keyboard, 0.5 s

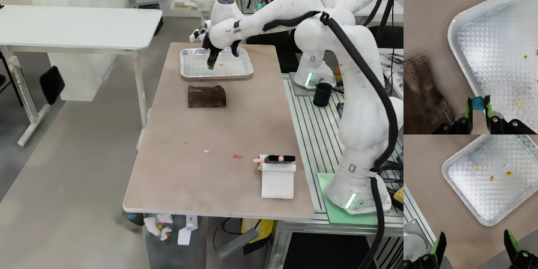R 267 619 1689, -28 90 -33, -85 -7 52, 87. L 49 784 1437, -15 96 24, 31 -18 93, 21. Camera 869, 0 64 77, 100 0 0

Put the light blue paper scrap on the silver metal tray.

L> d17 f43 w77 i2 j2 x21
